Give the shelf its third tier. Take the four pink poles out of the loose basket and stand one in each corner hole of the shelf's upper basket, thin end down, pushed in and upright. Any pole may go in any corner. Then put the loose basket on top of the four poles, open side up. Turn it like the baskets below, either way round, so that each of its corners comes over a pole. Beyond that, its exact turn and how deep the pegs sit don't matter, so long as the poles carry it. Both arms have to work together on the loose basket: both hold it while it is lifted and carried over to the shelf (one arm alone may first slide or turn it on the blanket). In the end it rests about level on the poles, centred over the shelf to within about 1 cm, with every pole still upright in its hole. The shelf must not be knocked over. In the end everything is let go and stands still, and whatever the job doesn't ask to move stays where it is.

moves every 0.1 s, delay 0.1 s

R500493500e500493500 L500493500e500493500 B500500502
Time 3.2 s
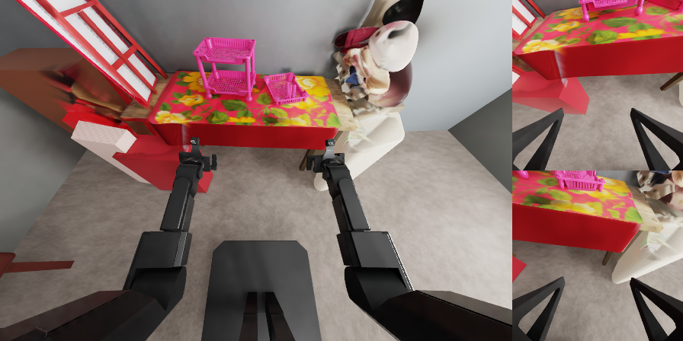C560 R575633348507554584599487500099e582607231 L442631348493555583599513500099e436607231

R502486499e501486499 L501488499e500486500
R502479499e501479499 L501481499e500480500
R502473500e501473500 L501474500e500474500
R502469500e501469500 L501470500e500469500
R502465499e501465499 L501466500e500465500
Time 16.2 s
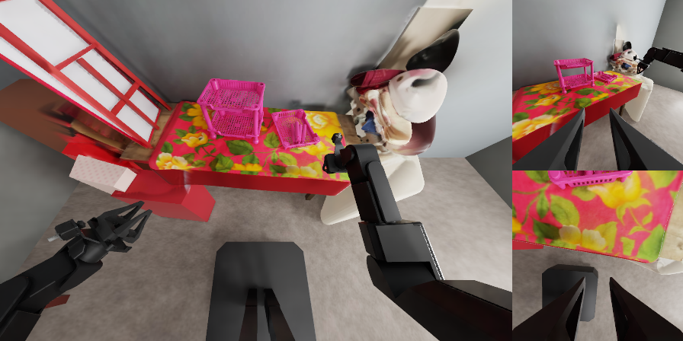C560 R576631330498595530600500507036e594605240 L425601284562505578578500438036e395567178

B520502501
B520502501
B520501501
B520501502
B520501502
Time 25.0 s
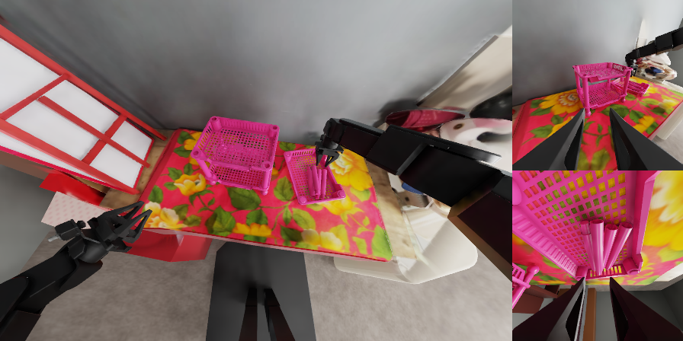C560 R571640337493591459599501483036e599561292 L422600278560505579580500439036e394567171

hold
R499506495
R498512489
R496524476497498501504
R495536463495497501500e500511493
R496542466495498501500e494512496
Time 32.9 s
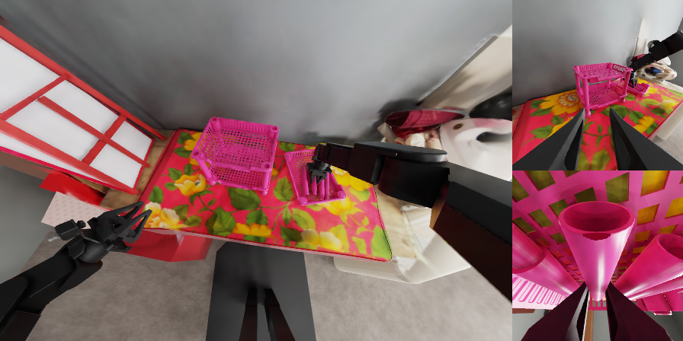C560 R569666326493589455599500485022e588565296 L422600278560505579580500439036e394567171

R500467510
R501453513502499501490
R493443511510495505490
R484441505516492508490
R472436494520488511490
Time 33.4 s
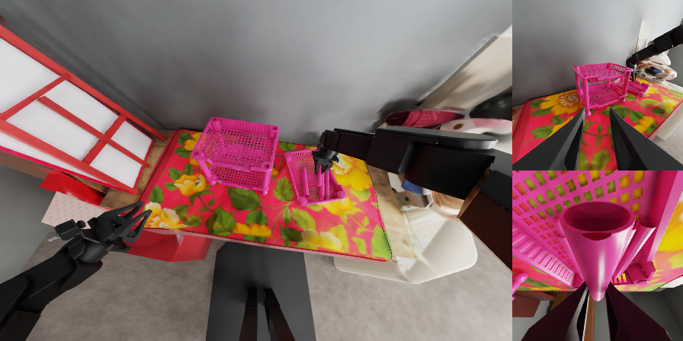C560 R569645332493593465599503487022e600554294 L422600278560505579580500439036e394567171

R463429493525486513490e549468474
R459422494529485514490
R461417494530484514490
R462422492530484514490
R464429492531485513490
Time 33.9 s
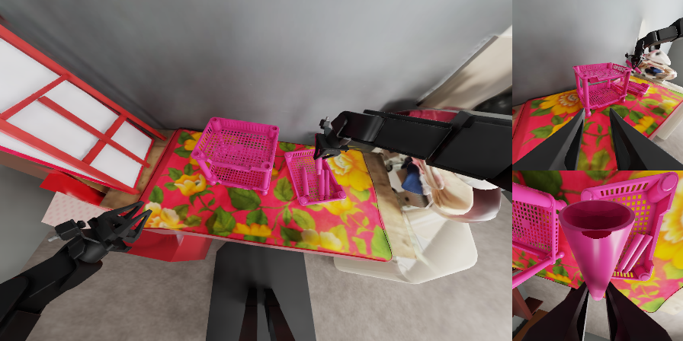C560 R554612332476597508596523514022e620542283 L422600278560505579580500439036e394567171

R466439490530486513490e522499473
R469444490530486513490e519504474
R470452488529487513490
R472456486528488511490
R463458489527488511490
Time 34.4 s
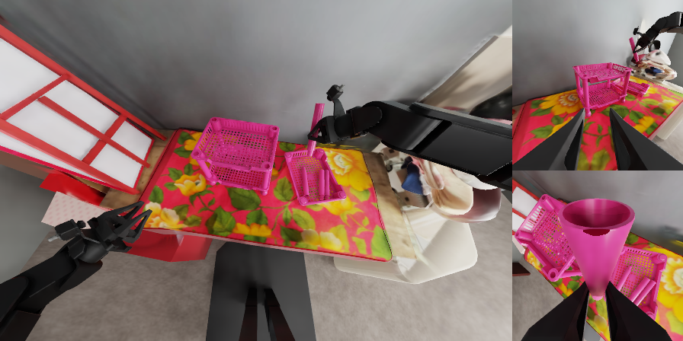C560 R539584332451572549584525548022e627542275 L422600278560505579580500439036e394567171

R454460490527488511490
R438478490520490509490
R420491489514490508490e454544538
R410498487511489508490e441548543
R416503489509491507490
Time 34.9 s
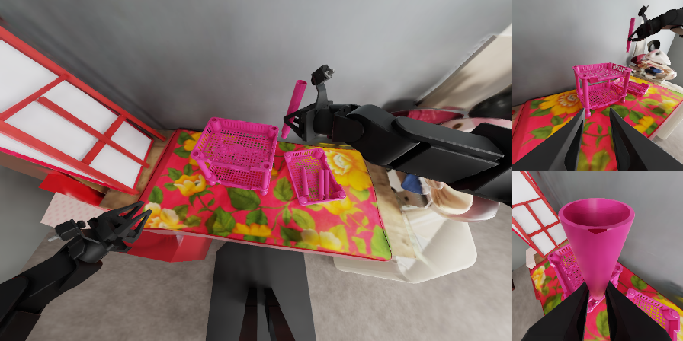C560 R509571330434541563572514568022e614551283 L422600278560505579580500439036e394567171

R422502495511493505490
R424505500510495505490
R423504501511495505490e431530521
R423504501511495504490e430528515
R429510501507497504490
